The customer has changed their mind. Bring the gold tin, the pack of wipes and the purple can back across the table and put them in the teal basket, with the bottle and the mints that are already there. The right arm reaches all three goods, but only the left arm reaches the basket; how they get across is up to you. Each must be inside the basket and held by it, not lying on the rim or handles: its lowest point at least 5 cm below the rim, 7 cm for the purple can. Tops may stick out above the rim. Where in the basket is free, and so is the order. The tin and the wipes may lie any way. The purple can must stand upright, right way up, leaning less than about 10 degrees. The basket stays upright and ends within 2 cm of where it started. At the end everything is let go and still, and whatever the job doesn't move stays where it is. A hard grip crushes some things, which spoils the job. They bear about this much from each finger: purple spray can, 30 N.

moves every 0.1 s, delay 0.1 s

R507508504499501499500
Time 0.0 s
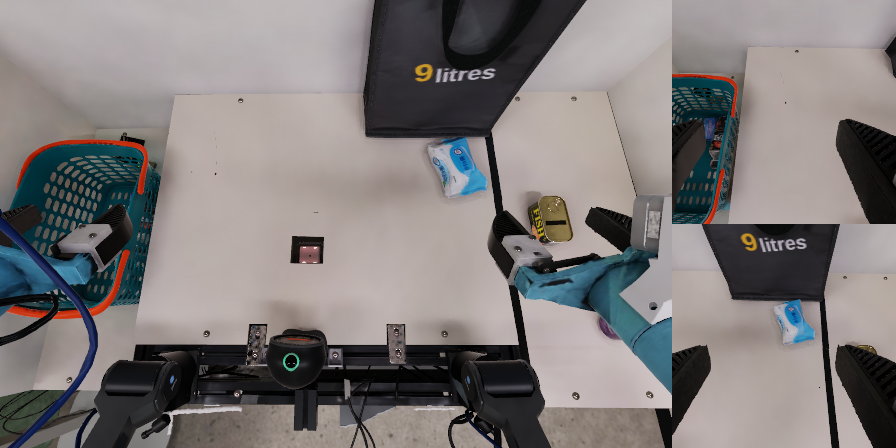C573 R557594275494562579600503505095 L420594280502561579600499498095

R514515508497503498500
R520522513494503497500
R522524517493502497500
R524528519491501497500
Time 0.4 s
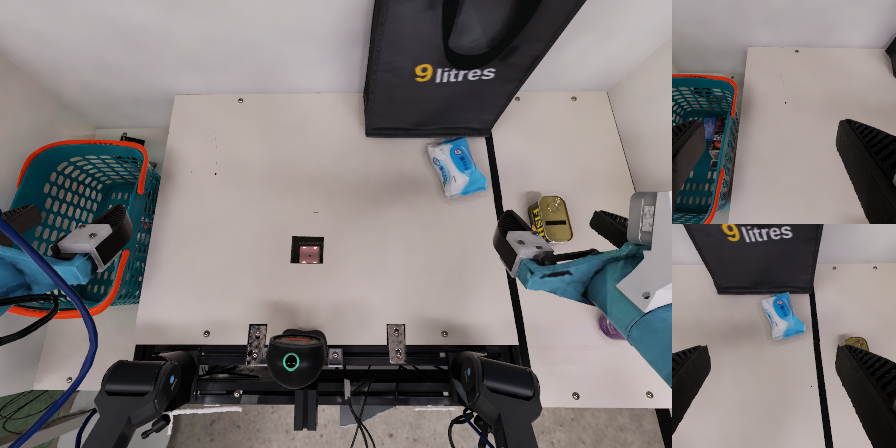C573 R562598276500565576600501500095 L420594280502561579600499498095

R526530519489502497500
R527529519490502497495
R528528518491502498495
R531529516491501497500
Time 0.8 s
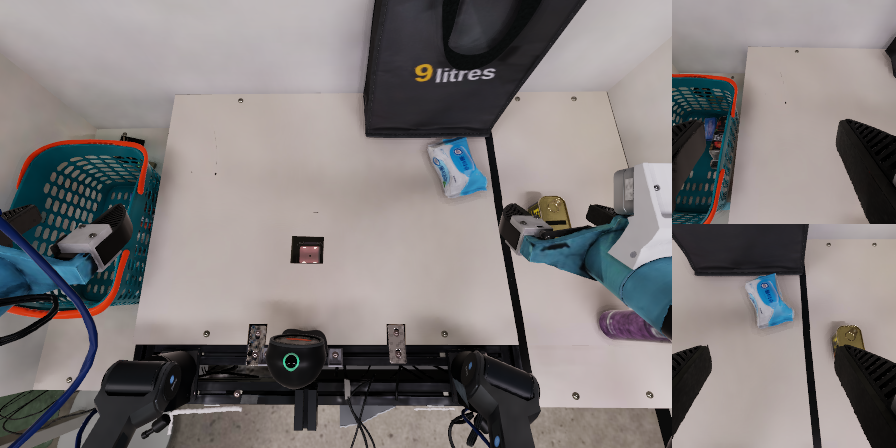C573 R569608282502574568600499498092 L420594280502561579600499498095

R532530515490500497500
R530530514490499498500
R530530513491499499500
R530530511491499499490
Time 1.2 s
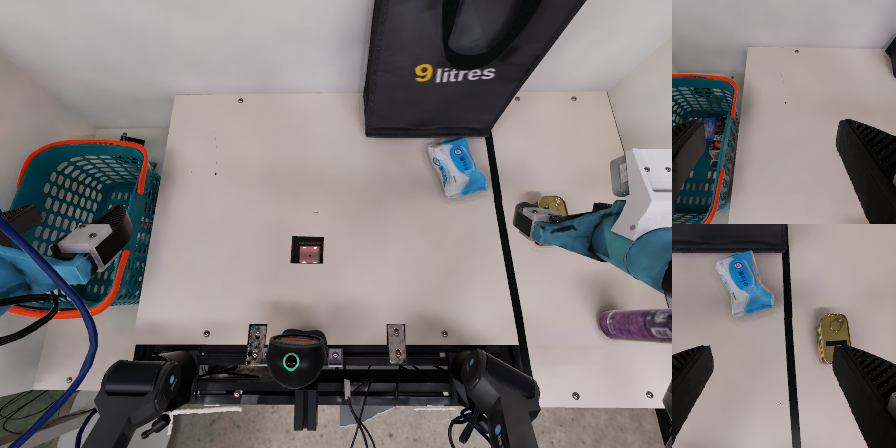C573 R580618286505582557600496497091 L420594280502561579600499498095

R530530510491499499490
R531530508491498500494
R532530506491498500500
R533529505491497500500
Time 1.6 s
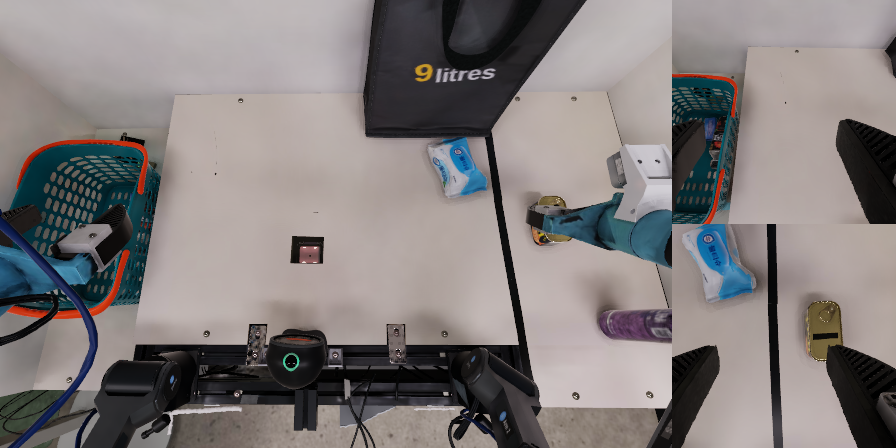C573 R588628288504588548600497498081 L420594280502561579600499498095

R533527505491497500500
R533526504492496500500
R534526502492496500500
R525518501494497499500
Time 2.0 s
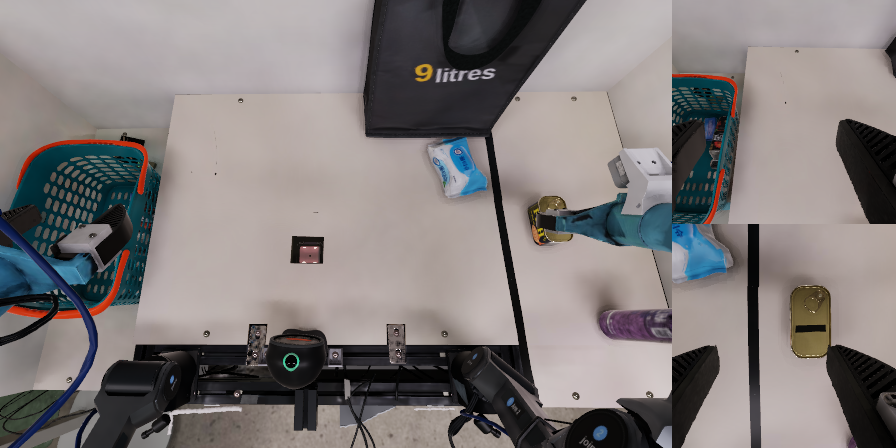C573 R597637288500592538600499502081 L420594280502561579600499498095

R523516501495497499500
R522515500495497499500
R523515500495497499500
R519512500496498499500
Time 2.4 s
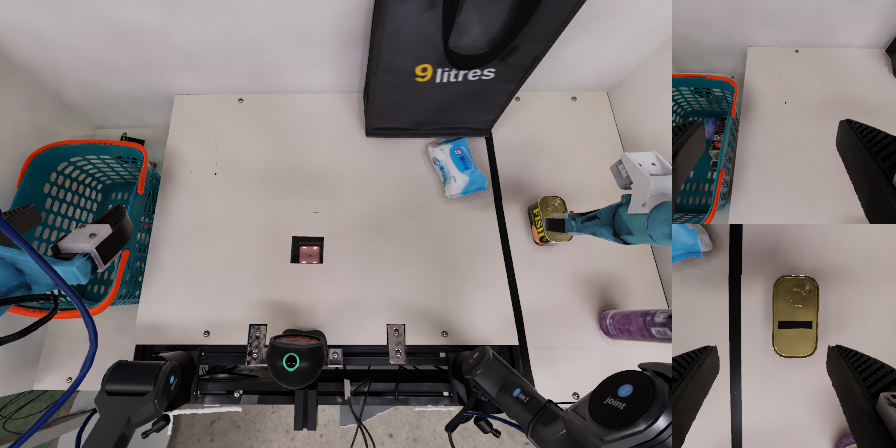C573 R603643288498595532600500504081 L420594280502561579600499498095

R516510500497498499500
R515509500497498499500
R514508500497498499500
R513508500497498499500
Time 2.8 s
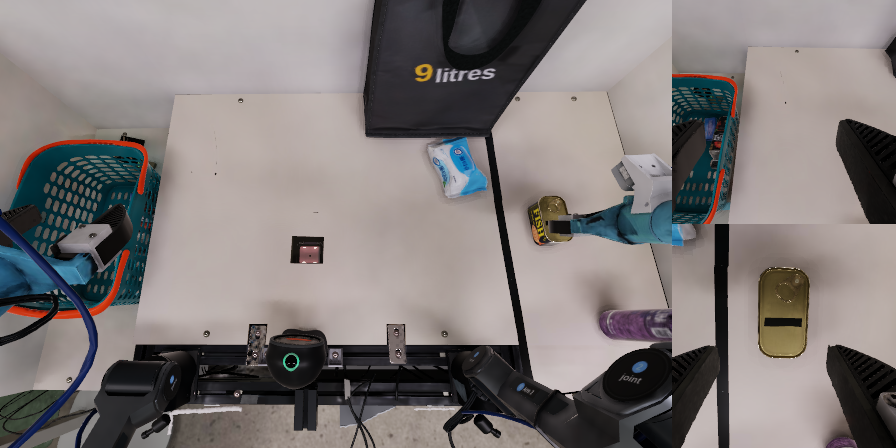C573 R607646288497596529600501506081 L420594280502561579600499498095

R512507499497498499500
R512507499497498500500
R512507499497498500500
R509506498
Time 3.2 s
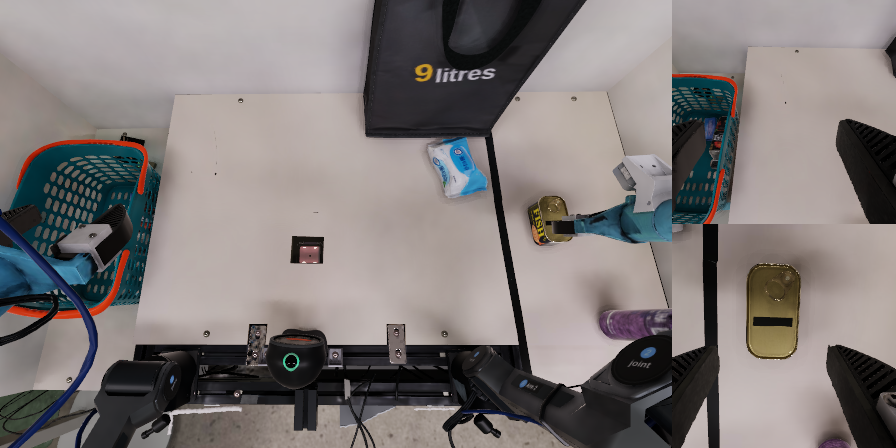C573 R609648288497596527600501507081 L420594280502561579600499498095

R506504498
R504502498
R503502498
R503502498
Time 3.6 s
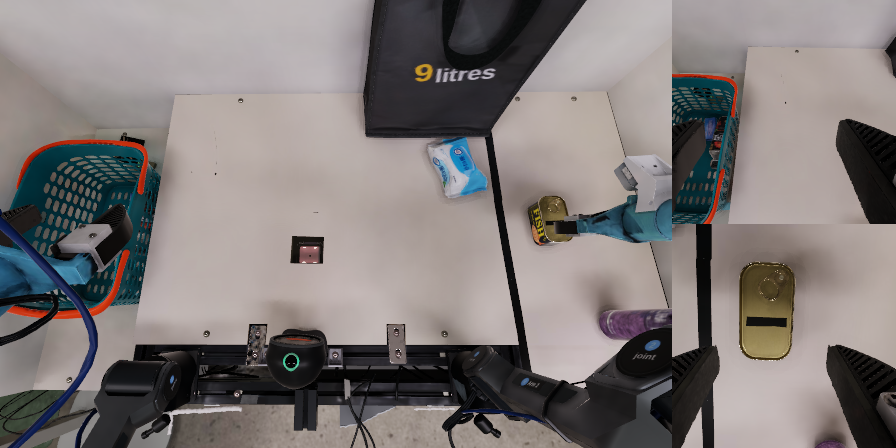C573 R611649288496597526600502508081 L420594280502561579600499499095

R503502498
R502501498
R501501498
hold
hold
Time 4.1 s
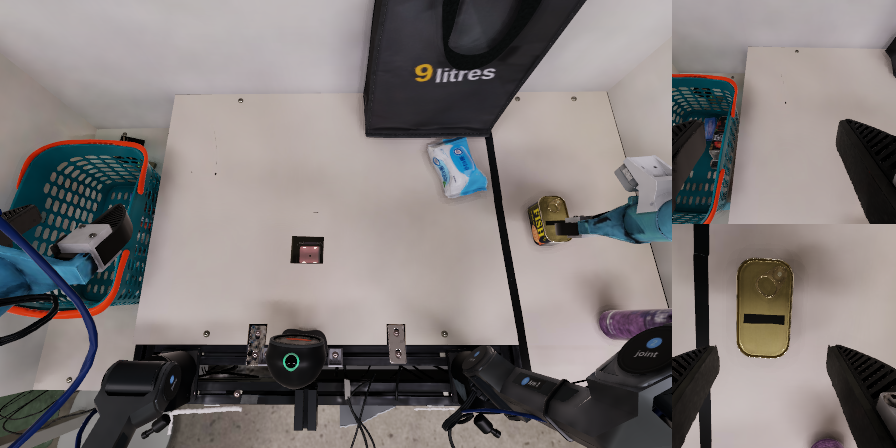C573 R611649288496597525600502508081 L420594280502561579600499499095

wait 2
R499508505500502500500
R498516509500505500500
R497526513501506500500
R497533516501506500500
R498534514501505500500
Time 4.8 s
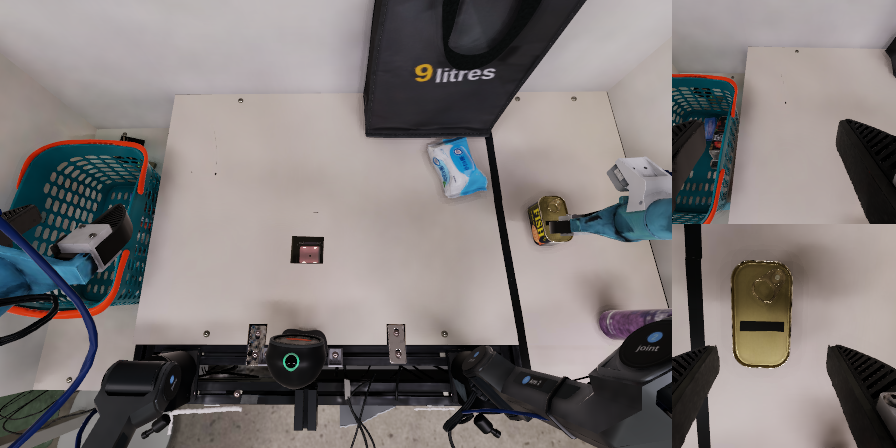C573 R611654290497597524600502505081 L420594280502561579600499498095

R499532513501503500500
R500527511
R499523510
R499517509
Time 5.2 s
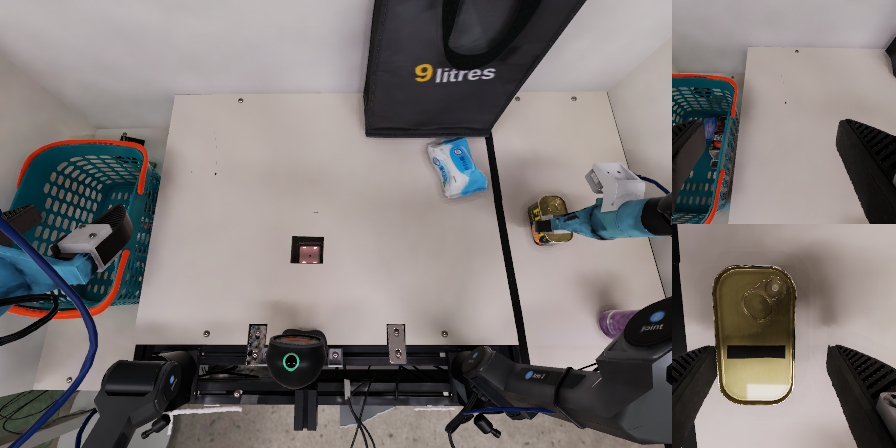C573 R611665293498597523600501504081 L420594280502561579600499498095

R498513508
R497508506502502500493
R497504505502501500493
R497502504502501500486
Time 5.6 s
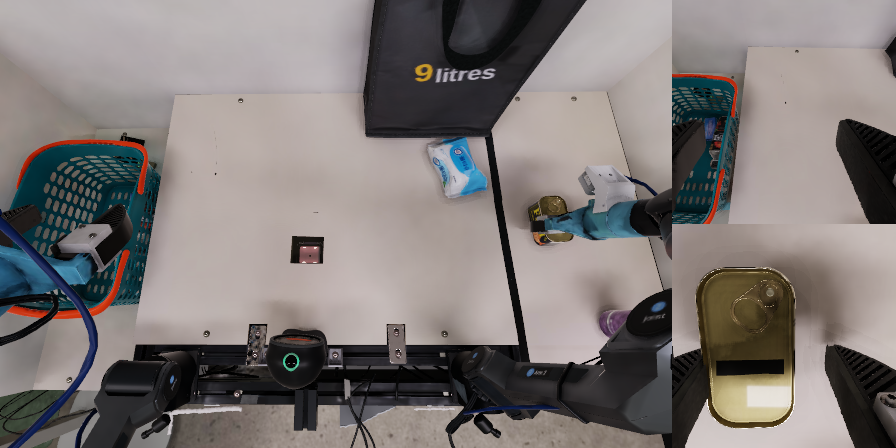C573 R611668294498597524600501503077 L420594280502561579600499498095

R498501504502501500486
R498501504501501500486
R499501504501501500486
R499493503501501500486
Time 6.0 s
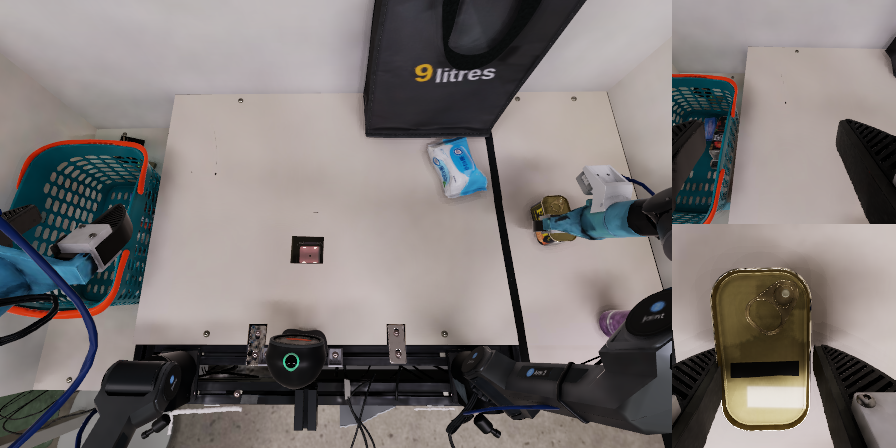C573 R611668294498597524600501503058 L420594280502561579600499498095

R499484502501501500486
R499475501501501500486
R500467501501501500493
R502470502502501499493
